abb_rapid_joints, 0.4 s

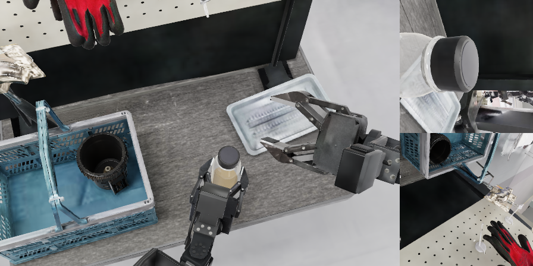R joints -42 -81 71 -139 -25 11 -10, 406 -124 346, 68 67 -30, 67 -39 63, 59. L joints -8 14 -52 -83 17 3 16, 440 -76 94, 80 -52 -30, -55 -84 -2, 54. Camera 149 59 921, 42 -12 -90, -27 -96 0
T_ROB_R: MoveAbsJ [-41.9,-81.1,71.1,-139.1,-25.2,11.1,-10.0], vmax, fine, tool0;
T_ROB_R: g_MoveTo 59.3;
T_ROB_L: MoveAbsJ [-7.9,14.2,-52.0,-83.4,16.9,2.9,15.8], vmax, fine, tool0;
T_ROB_L: g_MoveTo 53.7;

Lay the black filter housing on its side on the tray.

T_ROB_R: MoveAbsJ [-45.9,-56.3,59.1,-133.5,-65.0,41.2,-13.5], vmax, fine, tool0;
T_ROB_R: g_MoveTo 59.8;
T_ROB_L: MoveAbsJ [-10.2,14.6,-55.2,-80.3,19.2,-0.2,17.2], vmax, fine, tool0;
T_ROB_L: g_MoveTo 12.2;
